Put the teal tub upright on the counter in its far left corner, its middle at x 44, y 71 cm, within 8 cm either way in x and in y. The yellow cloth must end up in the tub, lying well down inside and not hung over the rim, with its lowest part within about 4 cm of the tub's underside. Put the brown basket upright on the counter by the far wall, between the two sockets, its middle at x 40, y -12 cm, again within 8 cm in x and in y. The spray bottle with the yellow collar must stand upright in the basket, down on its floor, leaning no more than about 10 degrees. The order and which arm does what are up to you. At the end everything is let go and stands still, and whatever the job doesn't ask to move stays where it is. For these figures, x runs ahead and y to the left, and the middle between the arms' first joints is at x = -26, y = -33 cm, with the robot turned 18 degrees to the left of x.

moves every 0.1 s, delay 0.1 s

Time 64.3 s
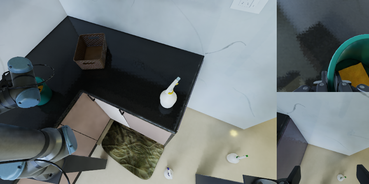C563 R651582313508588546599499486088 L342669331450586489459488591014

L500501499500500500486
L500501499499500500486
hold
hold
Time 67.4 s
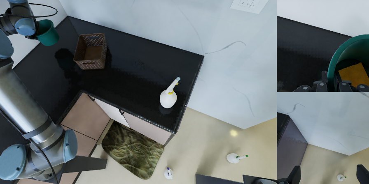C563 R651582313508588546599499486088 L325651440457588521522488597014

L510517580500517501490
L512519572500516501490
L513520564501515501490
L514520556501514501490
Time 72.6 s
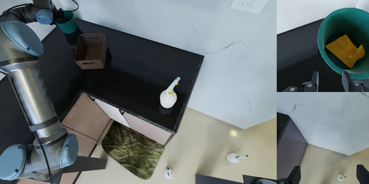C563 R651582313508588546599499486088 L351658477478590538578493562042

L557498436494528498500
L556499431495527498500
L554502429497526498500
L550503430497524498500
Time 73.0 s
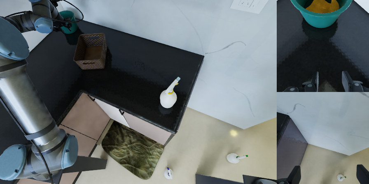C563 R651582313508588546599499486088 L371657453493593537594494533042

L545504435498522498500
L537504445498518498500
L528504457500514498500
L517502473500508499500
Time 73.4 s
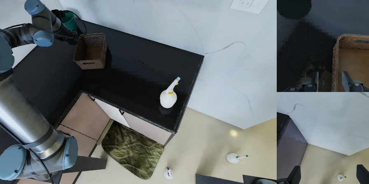C563 R651582313508588546599499486088 L387659430505594535599492507042

L508501488500503500500
L502501498
hold
hold
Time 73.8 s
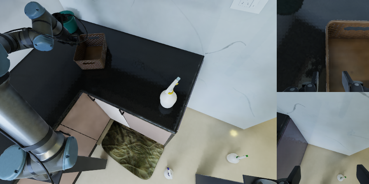C563 R651582313508588546599499486088 L390659426507594534600492502042

hold
L500507501
L500513501
L501517501
L501517500
L501516500
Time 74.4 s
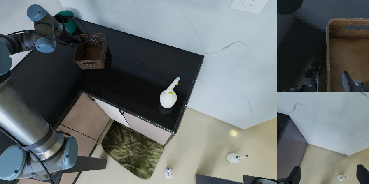C563 R651582313508588546599499486088 L390663426507594535600492502042

L500514500
L501513500
L501512500
L501509499
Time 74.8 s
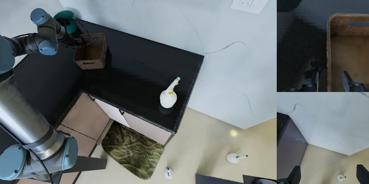C563 R651582313508588546599499486088 L391667426507594535600492502042

L500507499500500500460
L500507499500500500460
L500506500500500500460
L500504499499500500477
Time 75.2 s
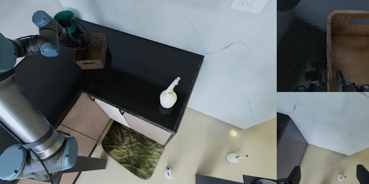C563 R651582313508588546599499486088 L391669426507593535600492502015

L500502499499500500493
L500502499
hold
hold
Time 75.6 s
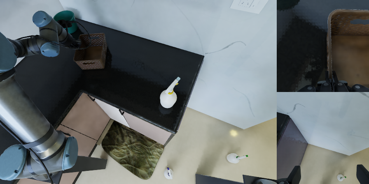C563 R651582313508588546599499486088 L391670426507594534600492502004

L500496500
L500489500
L500484500
L500480501
L500487500
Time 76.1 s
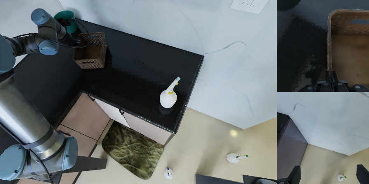C563 R651582313508588546599499486088 L391667426507594533600492502004

L500493500
L500498500
L500498501
L500498501
L500498501
L500498500
hold
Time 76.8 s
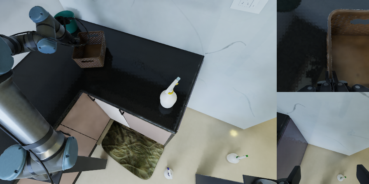C563 R651582313508588546599499486088 L391664426507594534600492502004

hold
hold
hold
L512500503500502500496
L544500512500506500496
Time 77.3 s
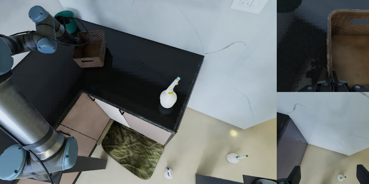C563 R651582313508588546599499486088 L391664426507594534600492502004

L590500520500511500496
L635501521500516500496
L667502511500520500496
L615502503499514500496
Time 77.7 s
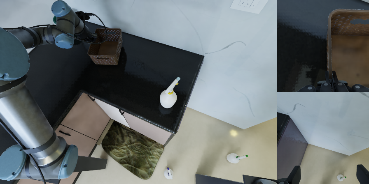C563 R651582313508588546599499486088 L426663432512594533599492487004

L621504490499514500496
L634504477499515500496
L620503478500513500496
L601505471500511500496
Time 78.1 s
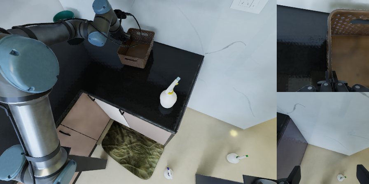C563 R651582313508588546599499486088 L476664428519594530594491468004

L588505469500510500496
L592504466500511500496
L539504483500504500496
L509503496
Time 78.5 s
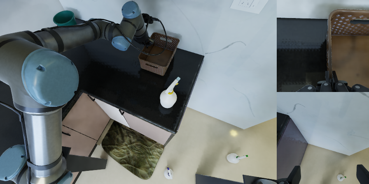C563 R651582313508588546599499486088 L506664418522594527590491456004

L499502501
L499502501
L499502501
L499502501
hold
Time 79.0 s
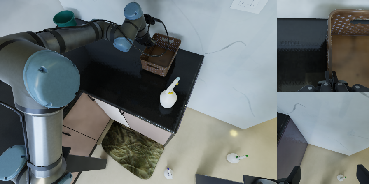C563 R651582313508588546599499486088 L507665417523593528590491456004

hold
L500506500
L500511500
L500513500
L499510499
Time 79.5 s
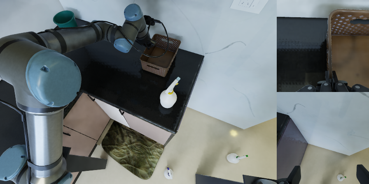C563 R651582313508588546599499486088 L507667418523593528590491457004

L499508499
L500506499499500500538
L500504500499500500538
L500502500499500500538
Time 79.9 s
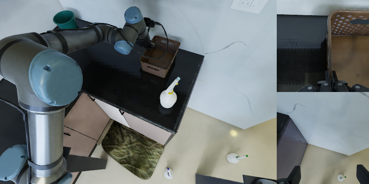C563 R651582313508588546599499486088 L507670418523594527590491457011

L500501500500500500524
L500494499500500500511
L500488499
L500483499
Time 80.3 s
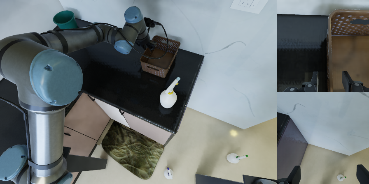C563 R651582313508588546599499486088 L507669418523594527590491457042

L501480501
L500480500
L500480500
L500481500
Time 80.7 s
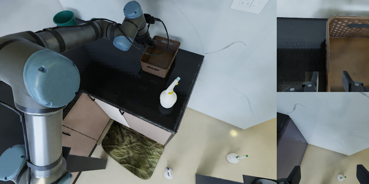C563 R651582313508588546599499486088 L507664417522594527590491457042

L501487501
L501493500
L500497500
L500497500
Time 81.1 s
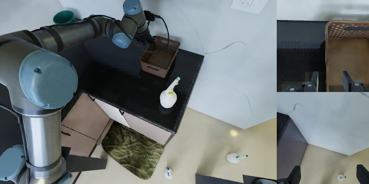C563 R651582313508588546599499486088 L507660418522594527590491457042

L500497500
L500497500
L500498500
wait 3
L505497494501501500500
L516489477505503500500
L532477452510507498500
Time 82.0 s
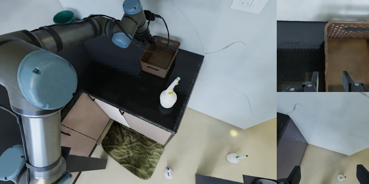C563 R651582313508588546599499486088 L508659416523593528589491456042

L543466426515509496500
L546458405517511494500
L542454388519512493500
L533453379519512491500
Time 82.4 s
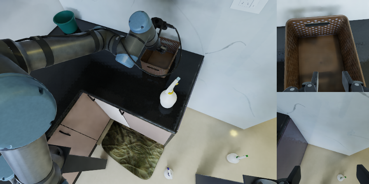C563 R651582313508588546599499486088 L523646389531586541583496445042

L520455377519512489500
L507459383516511489500
L496465397514509489500
L492474420510507491500
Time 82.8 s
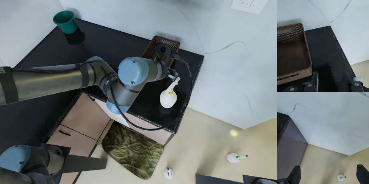C563 R651582313508588546599499486088 L529630346549569553574500433042

L492484449506504494500
L496493478502502498500
L499499495
hold
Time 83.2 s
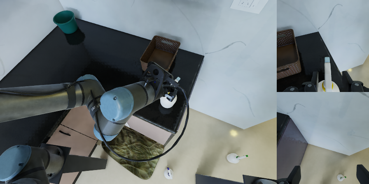C563 R651582313508588546599499486088 L527624328556562555570500429042

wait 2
L502507502
L504512503
L505516505
L504516505
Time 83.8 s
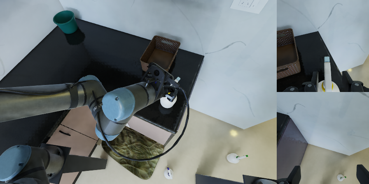C563 R651582313508588546599499486088 L528627329556562555570500429042

L504516506500499500500
L504516505
L504515505
L505513504
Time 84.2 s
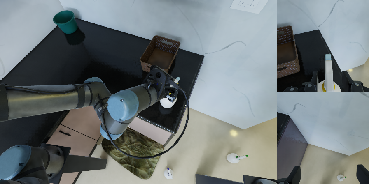C563 R651582313508588546599499486088 L529632331555562556571500430042

L505514504
L504514505
L504514505
L504512505500499500500
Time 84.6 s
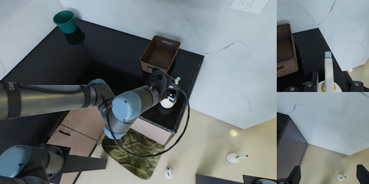C563 R651582313508588546599499486088 L531637332555562556571500430042

L504511504
L503510504
L503509502
L503508502
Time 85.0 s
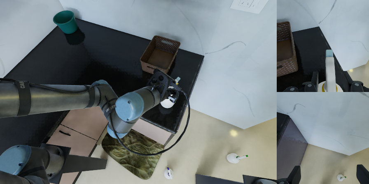C563 R651582313508588546599499486088 L532641334555562556572500430042

L502506502
L502504503500499500460
L502504503500499500460
L502502503500500500460
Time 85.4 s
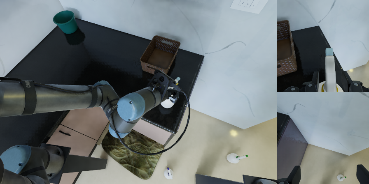C563 R651582313508588546599499486088 L533643335555562557572500430032

L501502500500500500476
L501501500500500500485
L500501500500500500485
L501501500500500500485
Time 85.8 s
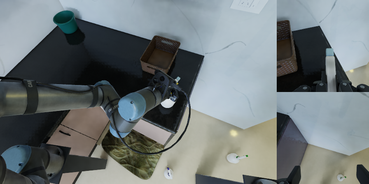C563 R651582313508588546599499486088 L533643335555562557572500431015

hold
L500495500
L500489499
L500483499
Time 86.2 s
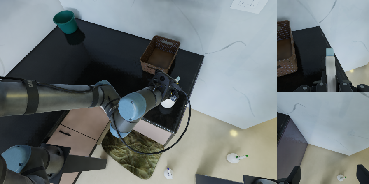C563 R651582313508588546599499486088 L533643335554562557572500431015

L500485500
L501491500
L501496500
L501497500
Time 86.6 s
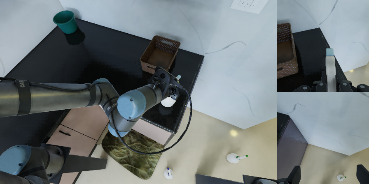C563 R651582313508588546599499486088 L533639335554562557572500431015

hold
L500498500
L500498500
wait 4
L503492507
L508472524
L511447545
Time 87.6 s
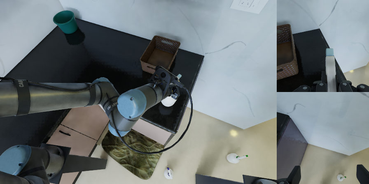C563 R651582313508588546599499486088 L534636336555562557572500431015

L509428557
L504428553
L500446536499500501490
L499475517
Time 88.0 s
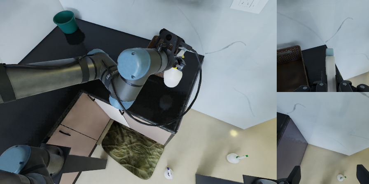C563 R651582313508588546599499486088 L537613354555562557572500431015

L499494505
hold
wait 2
L500501532
L492504603
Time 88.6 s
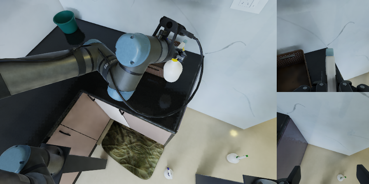C563 R651582313508588546599499486088 L537609358554562556572500431015

L475507668501500500490
L476507626
L476507584
L489505530
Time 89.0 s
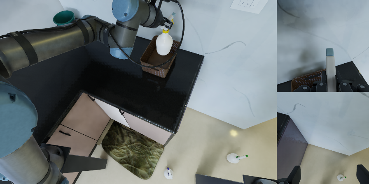C563 R651582313508588546599499486088 L530610402554562557572501431015

L491503525
L500502499
L501502499
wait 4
L501518502
L501556503
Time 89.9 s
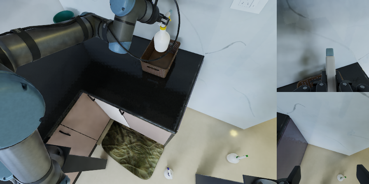C563 R651582313508588546599499486088 L528612409554562557572501431015

L500589501
L498584498
L498545498
L499512500
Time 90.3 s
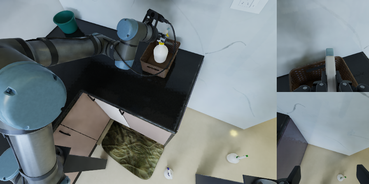C563 R651582313508588546599499486088 L528637409554562557572500431015

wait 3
L500503500
L500506500
L500507500
L500505500
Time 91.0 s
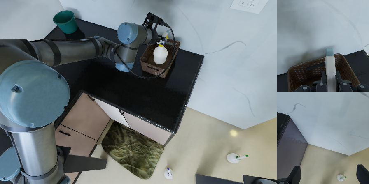C563 R651582313508588546599499486088 L528640409554562557572501431015

L500505500
L500506500
L500505500
L500503499
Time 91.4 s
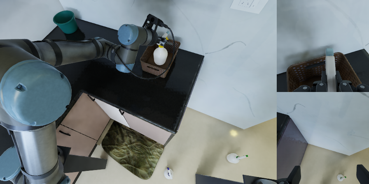C563 R651582313508588546599499486088 L528642409554562557572501431015

hold
L500501499500500499540
L500501500500500499540
L500501500500500499540
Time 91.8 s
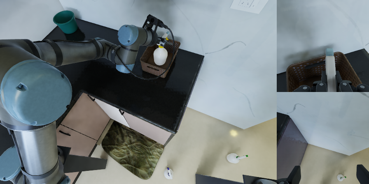C563 R651582313508588546599499486088 L528642409555562557572500431021

L499501500500500500540
L498495498500500500540
L497489497500500500534
L496483496500500500521
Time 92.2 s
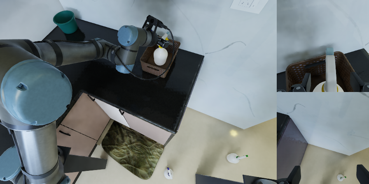C563 R651582313508588546599499486088 L527642408555562557572500431073

L497487498500500500508
L498493499
L500497500
L500497500
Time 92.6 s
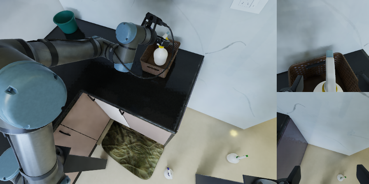C563 R651582313508588546599499486088 L526639408554562556572500431087

L500497500
L500497500
hold
hold
hold
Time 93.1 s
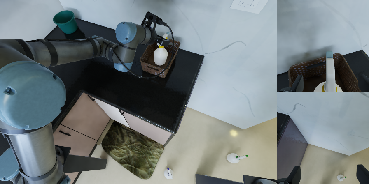C563 R651582313508588546599499486088 L526638408555562557572500431087

hold
L495491495
L481471482
L463449464
L451439451
L452446450
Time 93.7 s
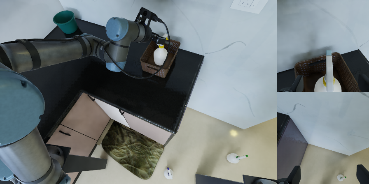C563 R651582313508588546599499486088 L518626400555562557572500431087

L466465462
L484485482
L496498495
hold
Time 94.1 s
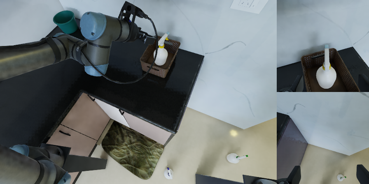C563 R651582313508588546599499486088 L507614388555561557572500431087

L500502500
hold
hold
hold
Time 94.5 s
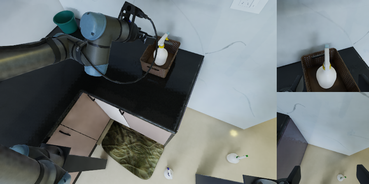C563 R651582313508588546599499486088 L507614388555562557572500431087

hold
hold
hold
hold
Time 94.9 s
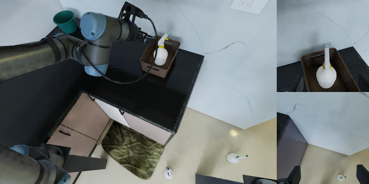C563 R651582313508588546599499486088 L507614388555562557572500431087

hold
hold
hold
hold
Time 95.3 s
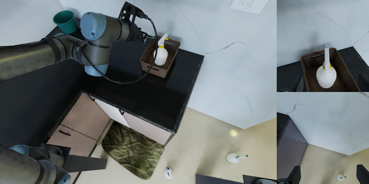C563 R651582313508588546599499486088 L507614388555562557572500431087

done
